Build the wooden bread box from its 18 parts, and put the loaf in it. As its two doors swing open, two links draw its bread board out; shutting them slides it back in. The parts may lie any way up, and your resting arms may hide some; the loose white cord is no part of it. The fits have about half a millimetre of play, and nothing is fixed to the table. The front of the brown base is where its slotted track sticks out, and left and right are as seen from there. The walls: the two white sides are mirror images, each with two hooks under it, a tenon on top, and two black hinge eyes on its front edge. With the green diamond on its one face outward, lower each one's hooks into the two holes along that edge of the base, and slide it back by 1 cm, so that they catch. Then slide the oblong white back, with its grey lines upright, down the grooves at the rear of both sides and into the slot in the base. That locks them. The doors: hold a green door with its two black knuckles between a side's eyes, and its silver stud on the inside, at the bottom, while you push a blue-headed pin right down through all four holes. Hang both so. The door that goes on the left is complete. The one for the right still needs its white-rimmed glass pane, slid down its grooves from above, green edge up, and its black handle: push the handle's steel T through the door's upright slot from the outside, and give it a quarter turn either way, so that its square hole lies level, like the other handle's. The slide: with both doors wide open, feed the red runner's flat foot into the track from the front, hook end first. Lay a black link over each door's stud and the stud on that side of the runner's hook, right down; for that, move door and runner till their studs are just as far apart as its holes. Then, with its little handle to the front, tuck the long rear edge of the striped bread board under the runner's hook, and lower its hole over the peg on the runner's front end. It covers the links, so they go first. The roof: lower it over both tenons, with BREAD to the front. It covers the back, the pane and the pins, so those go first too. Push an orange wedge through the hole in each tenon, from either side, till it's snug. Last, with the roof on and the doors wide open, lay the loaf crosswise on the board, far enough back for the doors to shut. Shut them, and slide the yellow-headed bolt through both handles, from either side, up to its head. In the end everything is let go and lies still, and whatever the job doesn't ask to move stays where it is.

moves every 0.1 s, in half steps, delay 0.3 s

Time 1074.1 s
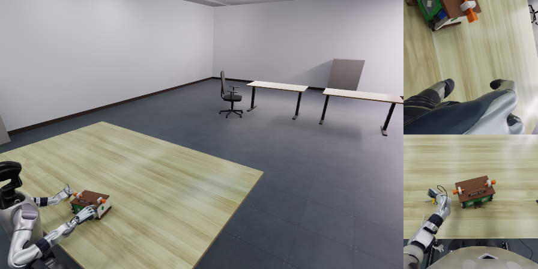C524 R355725482516562577553429546042e313719407 L256770569436575518529502596052e238734511

hold
hold
hold
hold
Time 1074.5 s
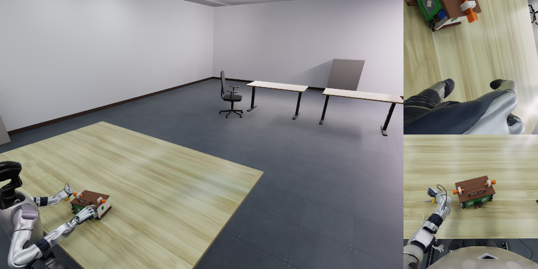C524 R355725482516562577553429546042e313719407 L256768570437575519529500596052e238734511

L492512503
L488522503
L485528502
L486528500
L490524499e502492511
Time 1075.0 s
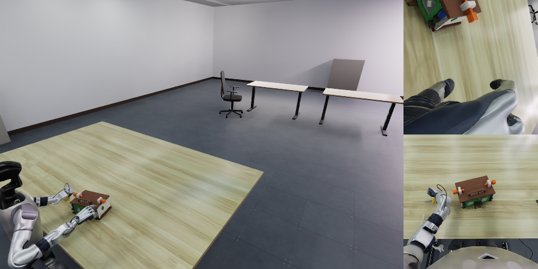C524 R355725482516562577553429546042e313719407 L256769570437575520530500595052e238734511

L491524496e501490513
L492524495
L494526494
L492522498
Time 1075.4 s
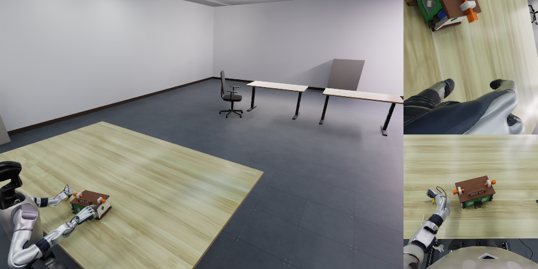C524 R355725482516562577553429546042e313719407 L254772571437575521530499595052e238734511

L494516499
L496510498e504494507
L499506498e503494508
L498508497
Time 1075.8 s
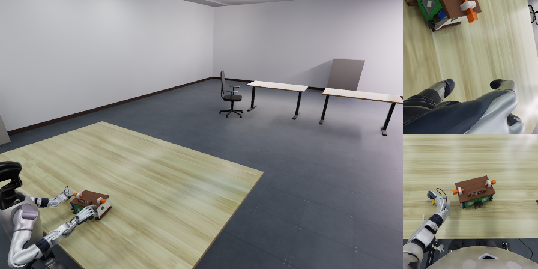C524 R355725482516562577553429546042e313719407 L253775571437575521530499595052e239733512

L497510495
L498506497
L498504497
hold
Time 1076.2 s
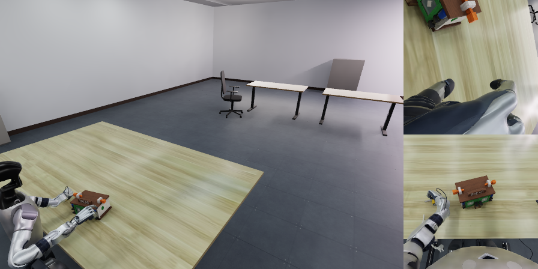C524 R355725482516562577553429546042e313719407 L253775571437575520530499595052e239733513

hold
L500504500501498502485
L498506501501500502485
L498504501501500502460
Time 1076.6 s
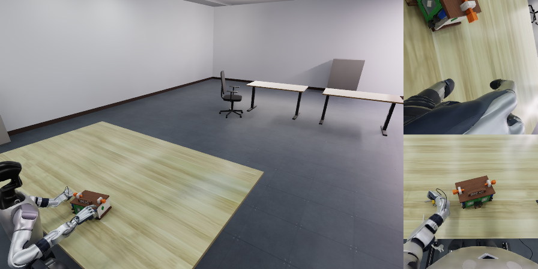C524 R355725482516562577553429546042e313719407 L253776571437575519529500596052e239733513

L500502500500500500461
L500502500500500500466
L500502500500500500466
L502502499499500498466
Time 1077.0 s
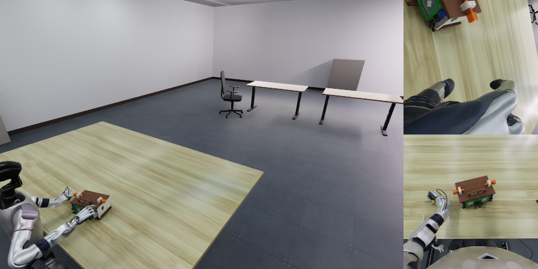C524 R355725482516562577553429546042e313719407 L253776571437575519529500596037e240733513

hold
hold
hold
hold
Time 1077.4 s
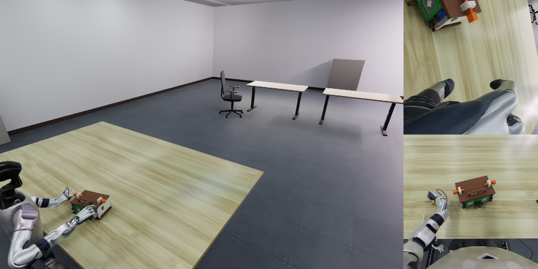C524 R355725482516562577553429546042e313719407 L252776571437575520529499596037e239732513

L502474499
L499448498
L499416498503506501490
L503400498507508500490
L504386491509516492490e428442532
L504380481509520485490e423432528
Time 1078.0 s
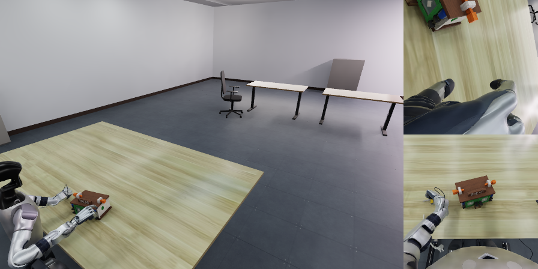C524 R355725482516562577553429546042e313719407 L251769571436575518528501596037e234729515

L506410465501520471490
L519442455490520459490
L512462456484514456490
L512462464484510453490
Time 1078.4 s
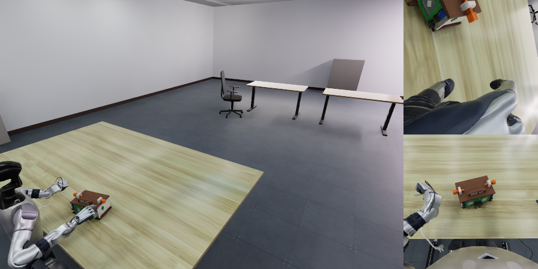C524 R355725482516562577553429546042e313719407 L250752570441576527536495593037e223722519

L512470464484508453490
L511472465484506453490
L510474467484504456490
L511474469484502456490
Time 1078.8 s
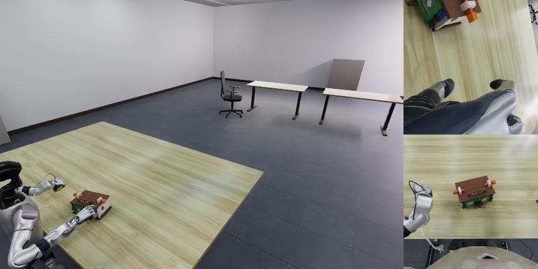C524 R355725482516562577553429546042e313719407 L252747561462590522543496590037e214717517

L509476470484500456490
L508476471484500456490
L507476474484498456490e471486469
L508476476482496457490
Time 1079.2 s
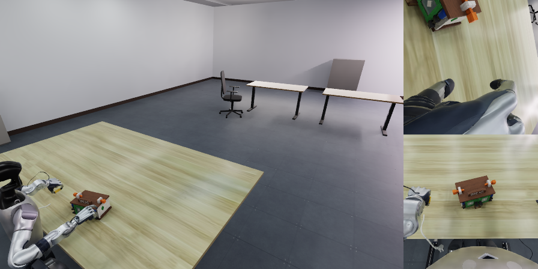C524 R355725482516562577553429546042e313719407 L253745554487599509544497590037e207714512

L508476476482494457490
L508478476482494457490
L507478477483492459490
L507478477482492461490
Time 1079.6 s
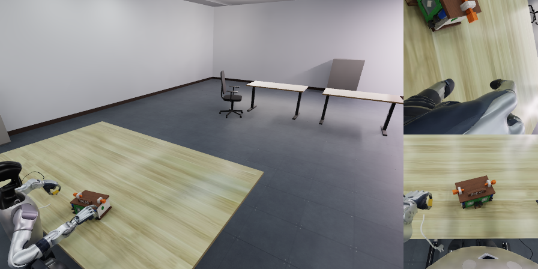C524 R355725482516562577553429546042e313719407 L255743547515599493542500591037e202713505

L507482477482490464490
L504484476480488465490
L504486476478486466490
L503488475478486466490
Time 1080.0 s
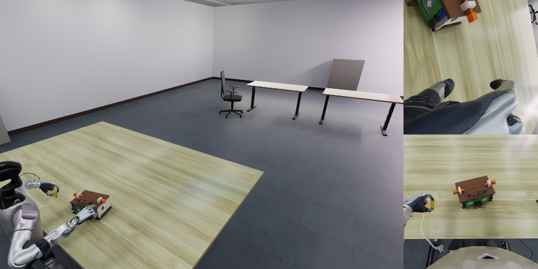C524 R355725482516562577553429546042e313719407 L256741542536592483538502593036e201717499

L499492484486490478490
L499494487486488483490
L501496487486490485490
L502498485481486481490
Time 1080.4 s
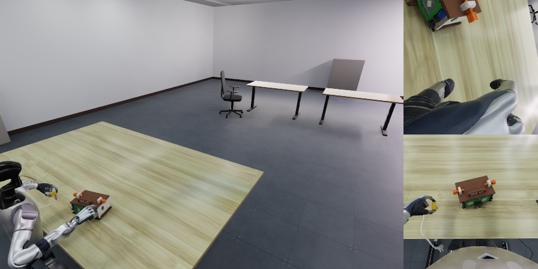C524 R355725482516562577553429546042e313719407 L258739538556579476532506595036e202721492

L500498486482486483490
L500498486482486483490
L500498486482488483490
L500500488487490487490
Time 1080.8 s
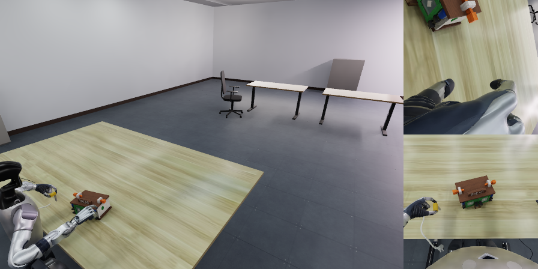C524 R355725482516562577553429546042e313719407 L259738535567569473526512596036e203725489

L497502495492494495490
L496502498
L494502499
L494502499
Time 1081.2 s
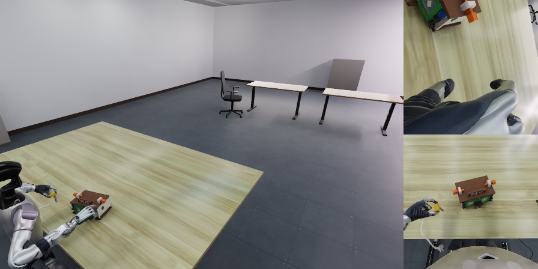C524 R355725482516562577553429546042e313719407 L260737533574560472523517596036e205727487

L494502499
L496502500
hold
L505500492489492490490
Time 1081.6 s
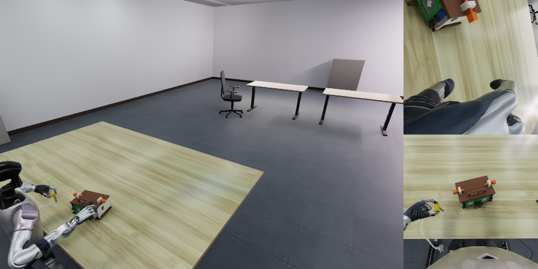C524 R355725482516562577553429546042e313719407 L260737533574561472522518596036e205727487

L510498486480484480490
L517494482473480472490
L518494484471478473490
L520496487469480474490
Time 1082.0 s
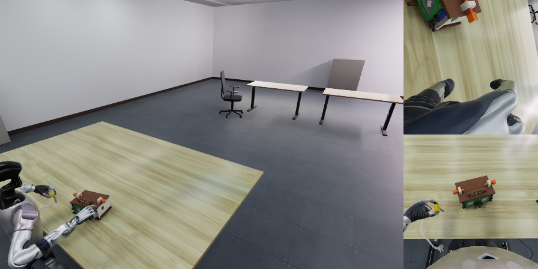C524 R355725482516562577553429546042e313719407 L260737532578556472519522596036e206728486

L516494488480486484490
L520490483482486483490e450448518
L525488479479484482490e451450520
L537486472468482473490
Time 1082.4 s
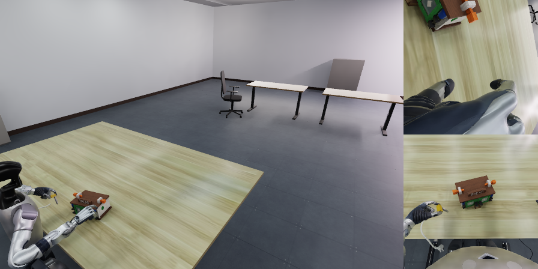C524 R355725482516562577553429546042e313719407 L262738531588540474511535593036e209730485

L538486478467478471490
L532490480466478477490
L531494478467480481490
L531496478465480482490e543534511
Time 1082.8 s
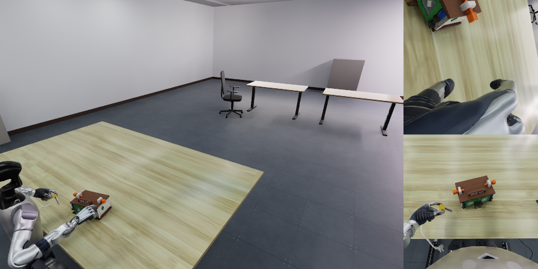C524 R355725482516562577553429546042e313719407 L265736530594527481504546589036e205726488

L530500476464482485490e517512508
L531500478459482484490
L538496481458480479490
L539494482458480479490
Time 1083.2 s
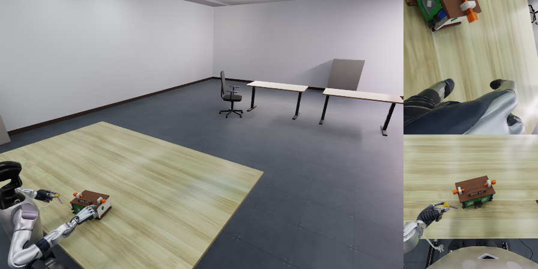C524 R355725482516562577553429546042e313719407 L270735528599513493497561579036e213733489

L540496484459480481490e496494512
L541496483458480482490e477478524
L541498483456478483490
L543496482457476480490
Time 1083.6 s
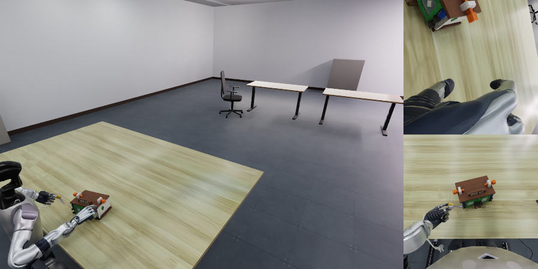C524 R355725482516562577553429546042e313719407 L276734526600502506494578562036e212732492

L543496482457476480490
L543500482455478481490e517496541
L540506484455480486490e524504534
L536512486454478487490
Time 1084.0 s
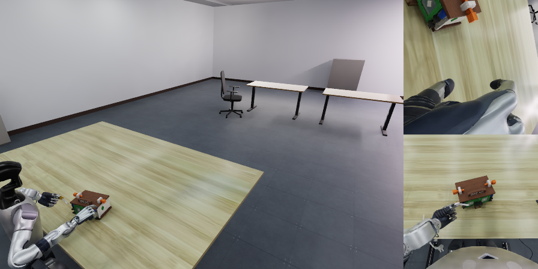C524 R355725482516562577553429546042e313719407 L282734524598496520495590543036e210729498

L531526489454478487490
L524542497457478489490
L509564506468482494490
L499576513477484498490
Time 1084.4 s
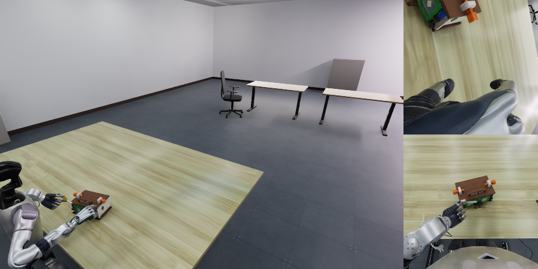C524 R355725482516562577553429546042e313719407 L288734522595493532500598522036e214730501

L491578515485488502490
L496554512491492501490
L495544508
L495540508
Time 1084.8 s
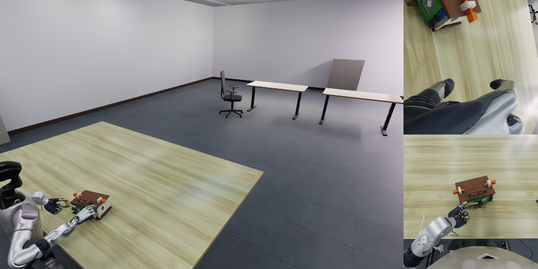C524 R355725482516562577553429546042e313719407 L289745523590498544501600502036e216734496

L493542507497500499490e500506478
L496534505e507510477
L496526505
L497520507503500501490
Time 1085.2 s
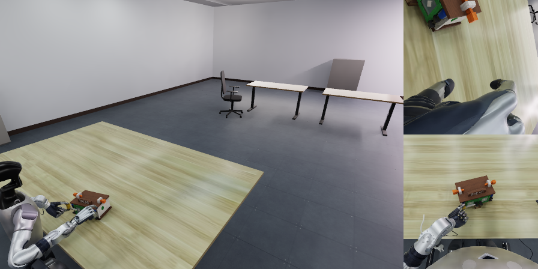C524 R355725482516562577553429546042e313719407 L287753525588500547501600499036e215733494

L499518503
L499518503
L500516500e510510482
L500516500497500499490e513510480
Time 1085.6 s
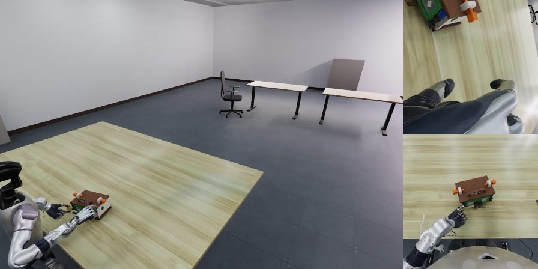C524 R355725482516562577553429546042e313719407 L286758526588500548501600499036e215734491

L500512500
L500506500
L502502496
L505500497
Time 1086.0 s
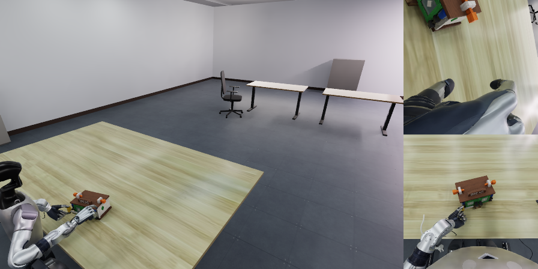C524 R355725482516562577553429546042e313719407 L286761527587500549501600498036e216735489

L505500497
L505500497
L505498497
L505500497
hold
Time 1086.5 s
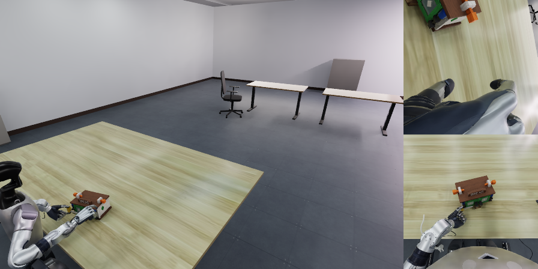C524 R355725482516562577553429546042e313719407 L285761527587500549501600498036e217736489

hold
hold
hold
L499498503
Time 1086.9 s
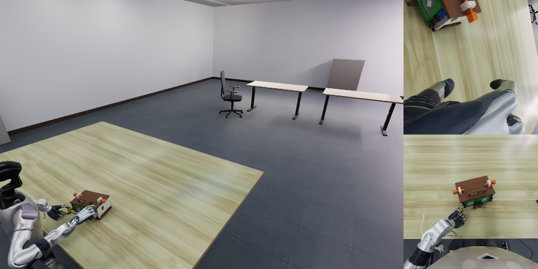C524 R355725482516562577553429546042e313719407 L286761527588500548501600498036e217736489

L502496506
L502496506
L499498506e506504494
L497500502e505504492
L497500502
L494504502
